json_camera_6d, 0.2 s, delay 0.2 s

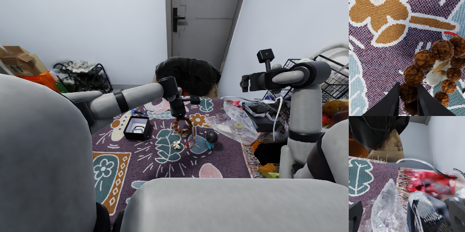R 345 -147 542, 8 -19 98, 99 -12 -10, 89. L 35 6 639, 27 64 72, 10 73 -68, 17. Base. Camera 551, 0 -70 -72
{"right": {"position": [0.345, -0.147, 0.542], "rotation": [-0.136, -0.975, -0.177, 0.988, -0.120, -0.100], "gripper": 0.089}, "left": {"position": [0.035, 0.006, 0.639], "rotation": [0.958, -0.257, -0.131, 0.102, 0.726, -0.680], "gripper": 0.017}, "base": [0.000, 0.000, 0.000]}

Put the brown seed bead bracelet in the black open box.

{"right": {"position": [0.345, -0.147, 0.542], "rotation": [-0.135, -0.975, -0.177, 0.988, -0.119, -0.100], "gripper": 0.089}, "left": {"position": [0.035, 0.007, 0.638], "rotation": [0.957, -0.262, -0.129, 0.103, 0.718, -0.688], "gripper": 0.010}, "base": [0.000, 0.000, 0.000]}
